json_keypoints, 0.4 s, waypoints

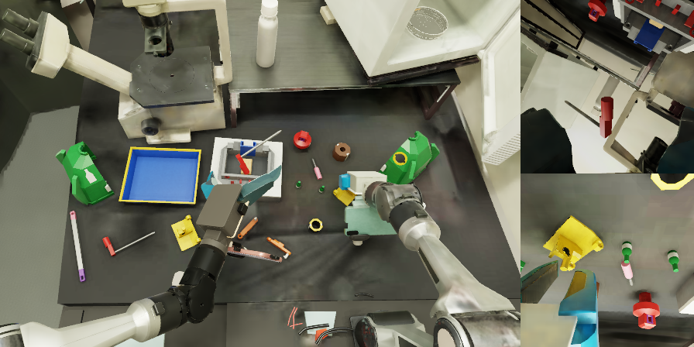R 355 -312 49, 50 -5 -86, 9 100 -1, 21. L 343 -33 185, 89 -43 -17, 30 82 -49, 11. Camera -2 10 846, 45 -10 -89, -12 -99 5
{"right": {"points": [294.7, -306.0, 152.7, 353.2, -332.3, 49.2, 356.8, -291.7, 48.9]}, "left": {"points": [236.1, 17.6, 205.6, 347.2, -20.7, 177.1, 338.0, -46.1, 192.3]}}

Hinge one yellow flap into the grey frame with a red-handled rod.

{"right": {"points": [292.9, -306.6, 149.5, 350.3, -333.9, 45.6, 354.1, -292.3, 45.2]}, "left": {"points": [236.0, 17.6, 205.2, 345.6, -25.3, 179.5, 339.6, -41.7, 189.3]}}
